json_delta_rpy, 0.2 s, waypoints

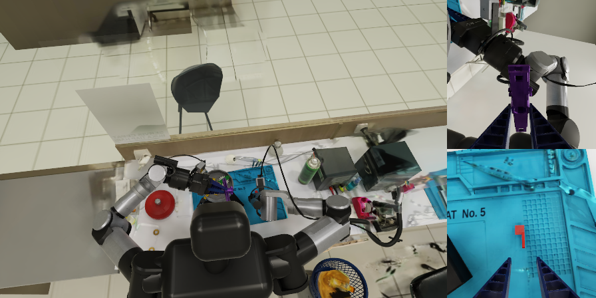R 348 -239 54, 50 -1 -87, -3 -100 0, 33. L 300 -57 327, -23 -94 -24, 13 -28 95, 23. Camera -83 -35 1323, 50 -3 -86, -11 -99 -2

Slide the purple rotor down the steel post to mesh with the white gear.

{"right": {"position": {"x": 0.1, "y": 0.7, "z": 0.5}, "rotation": {"roll": 0.0, "pitch": -0.1, "yaw": 0.0}}, "left": {"position": {"x": 10.9, "y": 5.7, "z": 1.4}, "rotation": {"roll": 9.9, "pitch": 3.6, "yaw": 5.8}, "grip": 0.00}}
